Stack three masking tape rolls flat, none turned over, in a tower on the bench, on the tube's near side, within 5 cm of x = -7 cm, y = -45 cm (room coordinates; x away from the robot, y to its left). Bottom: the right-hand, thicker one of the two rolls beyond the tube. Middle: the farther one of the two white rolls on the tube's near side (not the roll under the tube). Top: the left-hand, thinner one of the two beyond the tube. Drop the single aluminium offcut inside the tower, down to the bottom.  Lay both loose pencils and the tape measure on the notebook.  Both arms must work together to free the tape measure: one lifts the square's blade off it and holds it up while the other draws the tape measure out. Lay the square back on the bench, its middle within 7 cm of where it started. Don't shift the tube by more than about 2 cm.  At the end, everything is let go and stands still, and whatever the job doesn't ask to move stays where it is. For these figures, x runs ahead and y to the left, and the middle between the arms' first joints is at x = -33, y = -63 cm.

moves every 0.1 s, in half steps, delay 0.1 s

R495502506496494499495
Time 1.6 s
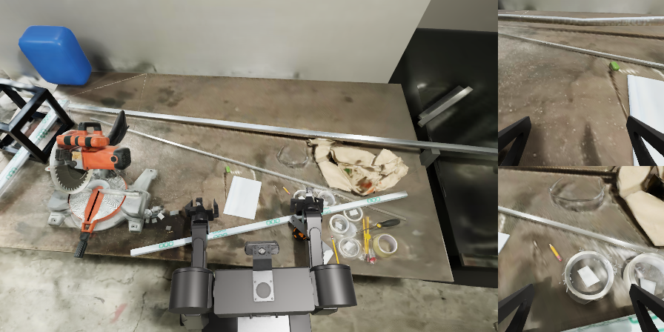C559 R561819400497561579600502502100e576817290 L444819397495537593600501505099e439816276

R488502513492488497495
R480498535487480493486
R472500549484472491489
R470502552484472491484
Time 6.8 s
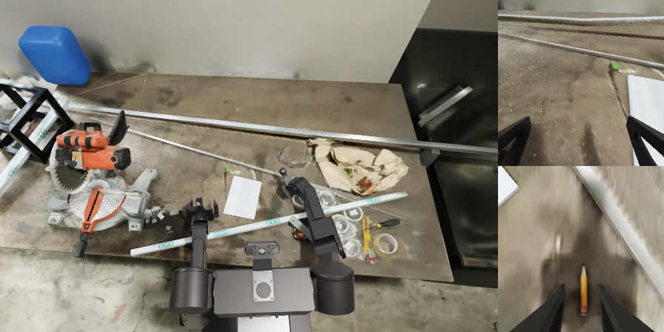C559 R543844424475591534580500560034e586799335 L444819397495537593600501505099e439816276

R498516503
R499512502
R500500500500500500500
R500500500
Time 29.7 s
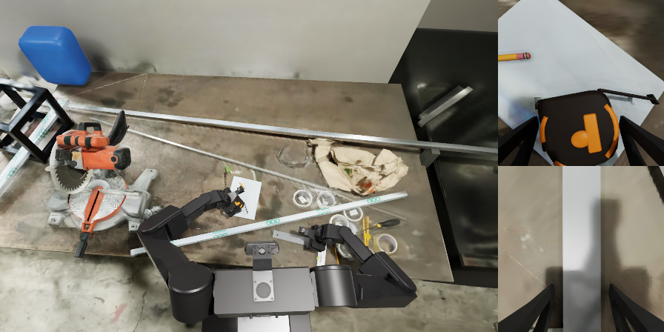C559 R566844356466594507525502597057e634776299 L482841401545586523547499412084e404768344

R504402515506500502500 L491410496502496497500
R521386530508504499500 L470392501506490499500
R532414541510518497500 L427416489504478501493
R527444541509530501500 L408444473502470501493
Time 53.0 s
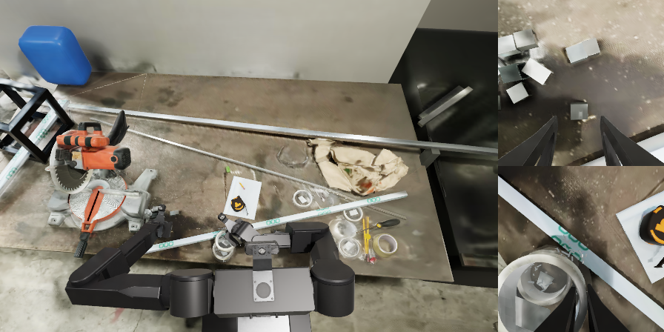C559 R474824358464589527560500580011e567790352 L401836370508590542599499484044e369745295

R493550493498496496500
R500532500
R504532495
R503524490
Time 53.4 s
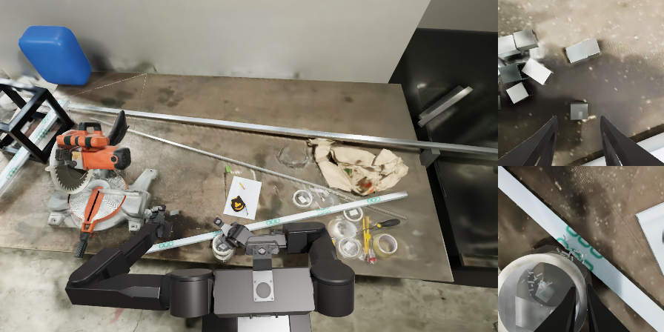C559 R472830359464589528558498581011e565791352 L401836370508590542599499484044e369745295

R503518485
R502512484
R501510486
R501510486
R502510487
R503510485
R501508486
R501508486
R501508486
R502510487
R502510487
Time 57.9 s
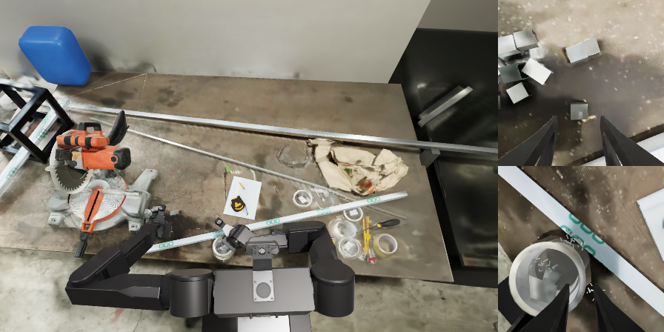C559 R476822356467591524561501580026e569787354 L401836370508590542599499484044e369745295

R599458571508514503500e602440529
R617480577507514497500
R609484568503512500500
R606482569503514502500
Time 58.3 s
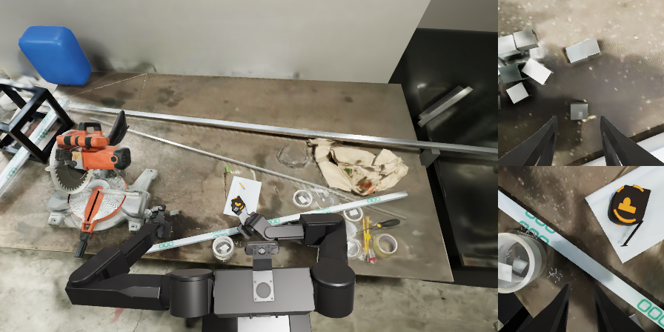C559 R496819368469591528567500574026e586779355 L401836370508590542599499484044e369745295

R607482574506516502500
R609486571504518501500
R609488571504518501500
R612492571503518500500
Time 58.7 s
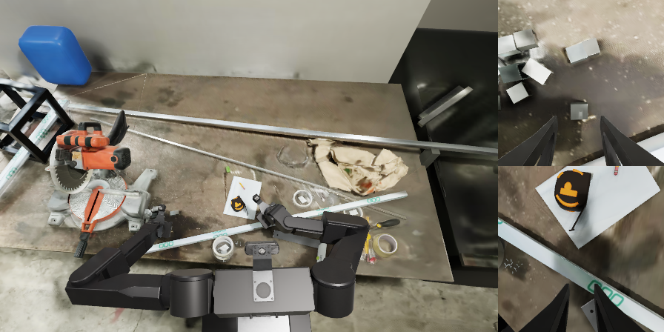C559 R516817380470590532574501568026e605773349 L401836370508590542599499484044e369745295

R616498571502520497500
R618504575502520497500
R618508572501520498500
R624510574502522497500
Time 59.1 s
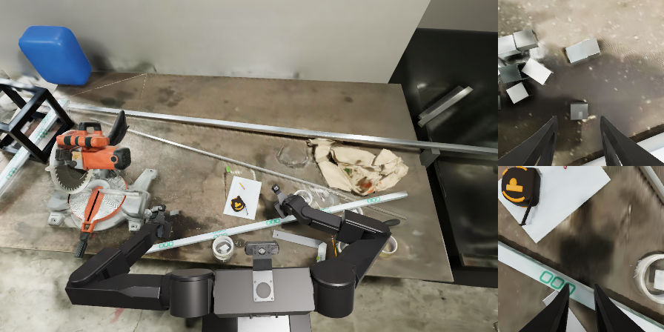C559 R536818391473590535579501561026e618766342 L401836370508590542599499484044e369745295

R623512572502522497500
R623518569500520497500
R623520569500518497500e531486468
R622530570501522496506e520496475
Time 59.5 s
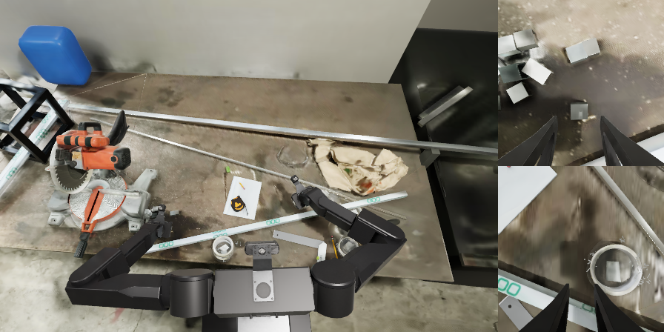C559 R557820403476590537584501554026e626761337 L401836370508590542599499484044e369745295

R619540571500526497506
R583558550498518496500
R554566539500514497500
R523546516498506499500
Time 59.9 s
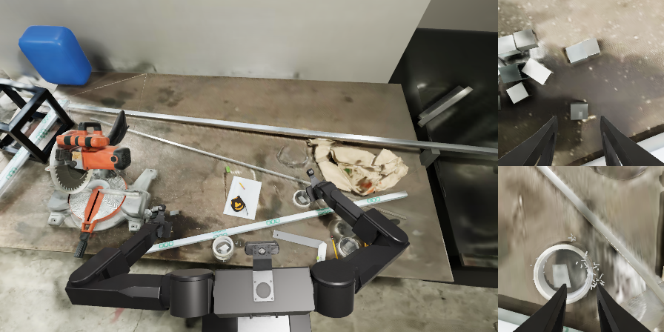C559 R573829414481589541590499544031e627761335 L401836370508590542599499484044e369745295

R501522506
R496502505
R496500505
R496500505
R496500505
R496500505
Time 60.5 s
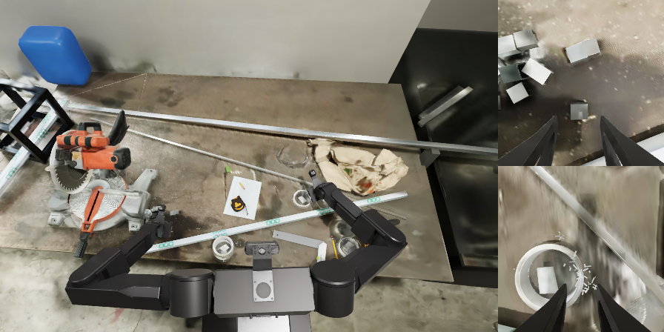C559 R574832414481590540590500543031e626763335 L401836370508590542599499484044e369745295

R498500503
hold
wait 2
R498516506
R493532510
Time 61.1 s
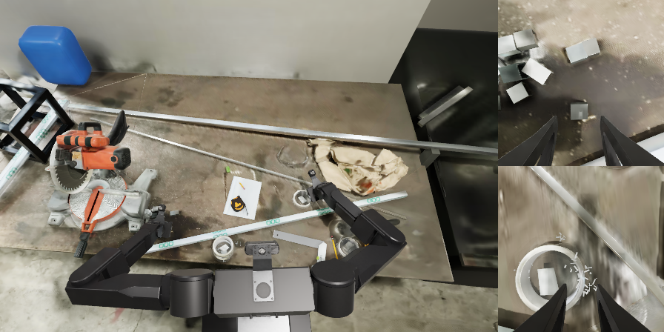C559 R573832415481589541590499543031e625764336 L401836370508590542599499484044e369745295

R493540507
R494540501
R502536501
R502534501
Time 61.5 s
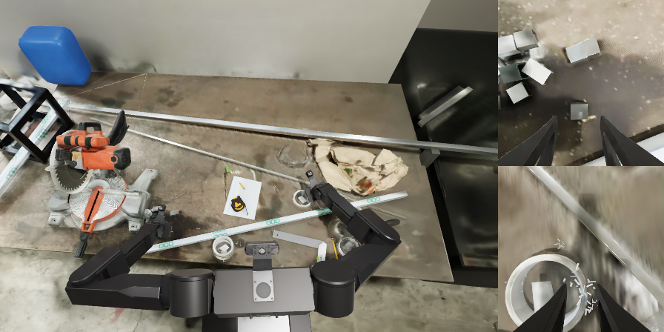C559 R572839417481589541590499543031e622766338 L401836370508590542599499484044e369745295

R501524498
R501514496
R504506495
R502504497
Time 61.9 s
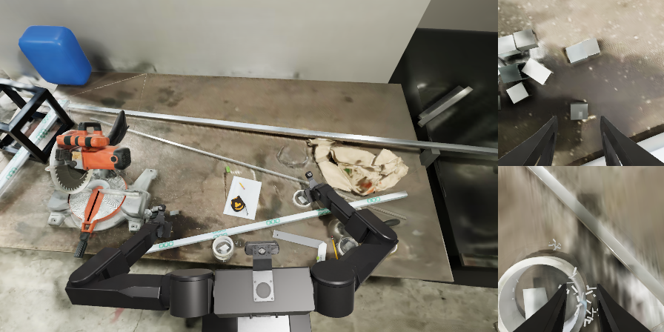C559 R572841417481589540590500543031e621767338 L401836370508590542599499484044e369745295

R502504497
R502504497
R501504496
R501504496
R501504496
R501504496
R502504497
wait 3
R501500498500500500495
R501500498500500500495
R501500498500500500494
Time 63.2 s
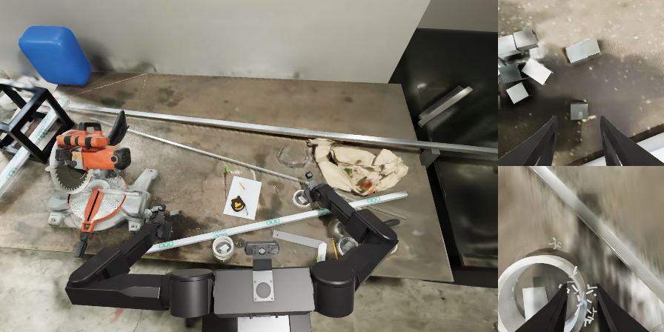C559 R572842417481590540590500543026e621767338 L401836370508590542599499484044e369745295

R500500500500500500494
R500500500500500500494
R500500500500500500494
R500500500500500500494
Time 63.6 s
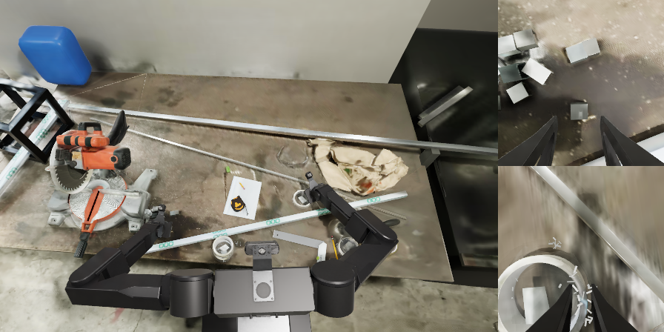C559 R572842417481590540590500543017e621767338 L401836370508590542599499484044e369745295

R500500500500500500494
R500500500500500500495
R500500500500500500495
R502500501500500500495
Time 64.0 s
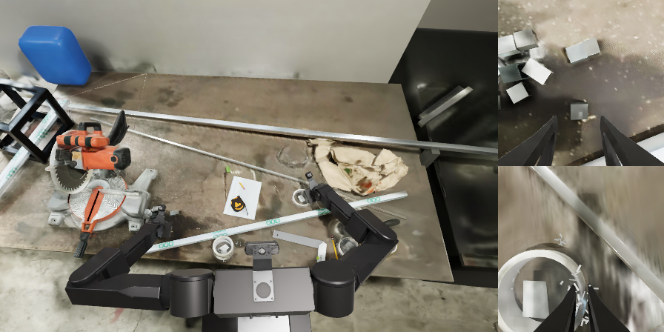C559 R572842417481590540590500543011e621767338 L401836370508590542599499484044e369745295

R502500501500500500495
R502500501500500500495
R502476501500500500507
R502454501
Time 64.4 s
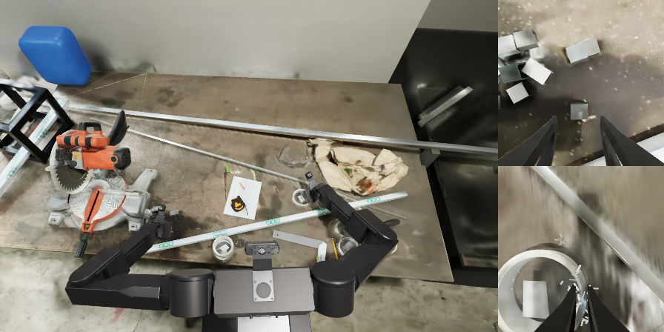C559 R572842417481590540590500543011e622767338 L401836370508590542599499484044e369745295

R496420502
R499394509
R480370510510496503500
R458368500509492504500
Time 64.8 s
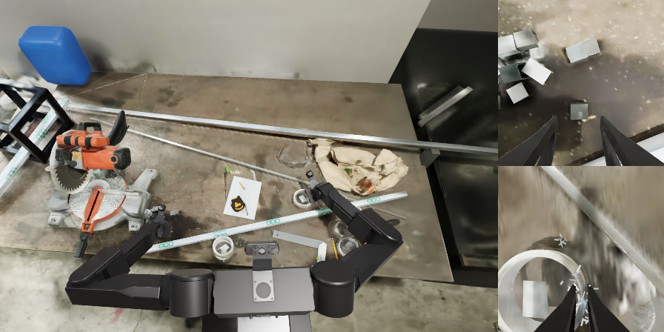C559 R572830414484591537591499542011e624763337 L401836370508590542599499484044e369745295

R419400472506484505500
R400426458506482505500e492510504
R387448448506480505500e480528508
R376464443506484509500
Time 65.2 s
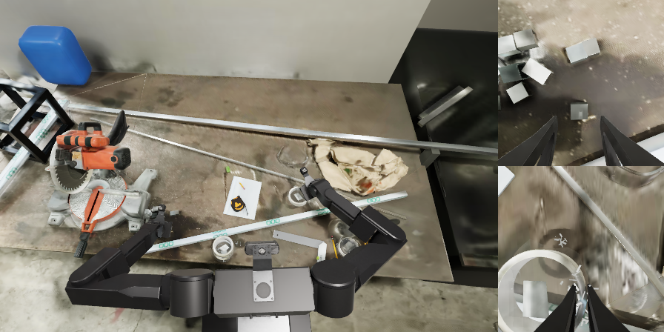C559 R559816408482591538587497549011e624762338 L401836370508590542599499484044e369745295

R374482432503480507500
R377484428501478506500
R383484430500480503500
R381484429501478506500
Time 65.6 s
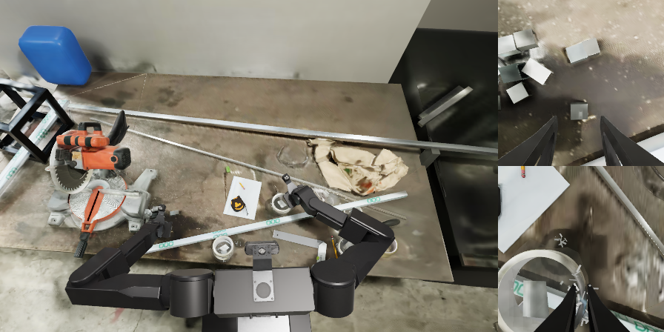C559 R538815396478590537582497556011e616769342 L401836370508590542599499484044e369745295

R384486429501478506500
R388486429499480504500
R387488428499480504500
R387486431502480504500
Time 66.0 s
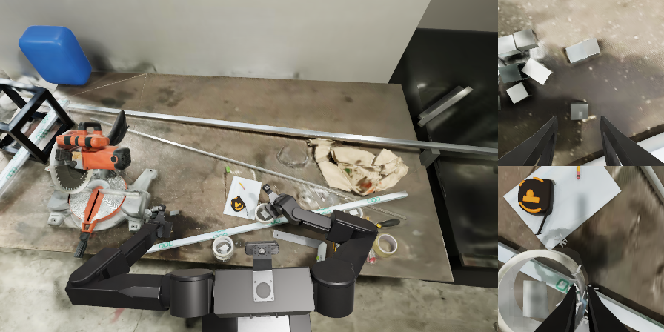C559 R517814384474590534576498565011e603775348 L401836370508590542599499484044e369745295

R388488429499480504500
R391488432499480504500
R392488435502482504500e404504542
R395490434502486504500e395496543
